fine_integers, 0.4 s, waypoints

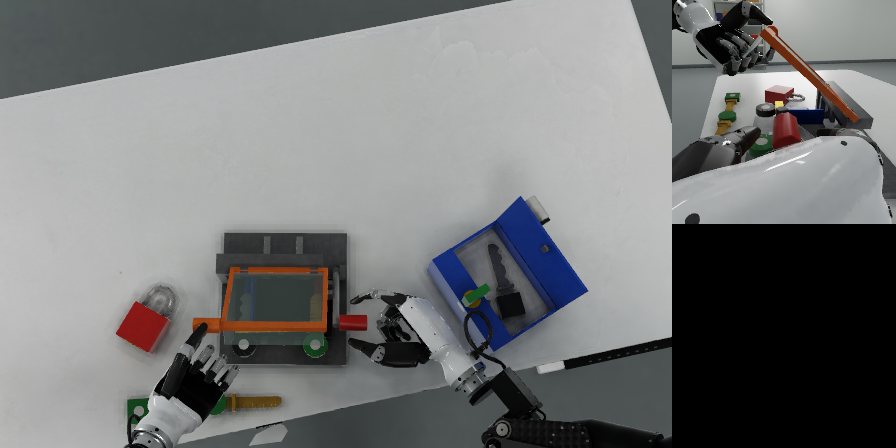R 323 -48 95, 28 95 -11, 96 -28 2, 47, tips -18 111 203, -17 180 219, -32 110 174, -53 115 167, -72 125 156. L 359 148 168, 84 -46 30, 27 -13 -96, 20, tips 30 115 189, 33 172 200, 39 126 148, 60 131 142, 81 134 135. Camera 170 16 1276, 25 -6 -97, -24 -97 0
32271,-4765,9497,-15070,-11438,-13654,4746,-1811,11093,20293,-1749,18024,21866,-3162,10960,17404,-5280,11497,16683,-7197,12491,15636,35864,14836,16805,-7458,12895,-17289,1955,2990,11514,18942,3285,17204,19973,3864,12589,14819,6032,13074,14192,8147,13439,13518

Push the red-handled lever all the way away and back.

32274,-4717,9518,-15059,-11395,-13629,5338,-1819,11150,20272,-1770,17926,21887,-3159,10958,17396,-5280,11497,16682,-7196,12491,15636,33347,15384,11890,-7448,12685,-17361,0,2985,11461,18947,3285,17241,19977,3864,12588,14819,6032,13074,14191,8147,13439,13517
